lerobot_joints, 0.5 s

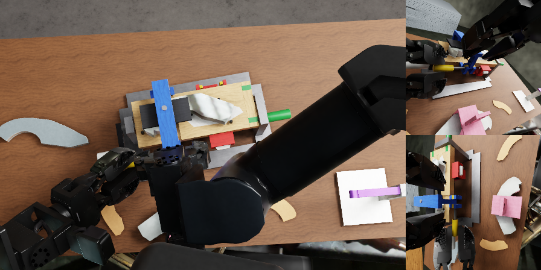R joints -114 -14 118 -137 15 30 68, 313 46 391, 38 5 -92, -13 99 0, 48. L joints 73 87 25 -147 -1 15 4, 303 124 345, 56 -64 -52, -73 -10 -67, 15. Camera 163 0 1266, 20 -1 -98, -6 -100 0
{"right_j1.pos": -114.4, "right_j2.pos": -13.7, "right_j3.pos": 117.9, "right_j4.pos": -136.7, "right_j5.pos": 15.1, "right_j6.pos": 29.5, "right_j7.pos": 68.1, "right_grip.pos": 58, "left_j1.pos": 72.8, "left_j2.pos": 86.5, "left_j3.pos": 25.4, "left_j4.pos": -147.2, "left_j5.pos": -1.3, "left_j6.pos": 15.3, "left_j7.pos": 4.0, "left_grip.pos": 19}

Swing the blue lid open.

{"right_j1.pos": -114.0, "right_j2.pos": -13.7, "right_j3.pos": 118.1, "right_j4.pos": -136.2, "right_j5.pos": 15.6, "right_j6.pos": 29.4, "right_j7.pos": 68.1, "right_grip.pos": 29, "left_j1.pos": 72.8, "left_j2.pos": 86.5, "left_j3.pos": 25.4, "left_j4.pos": -147.2, "left_j5.pos": -1.3, "left_j6.pos": 15.3, "left_j7.pos": 4.0, "left_grip.pos": 13}
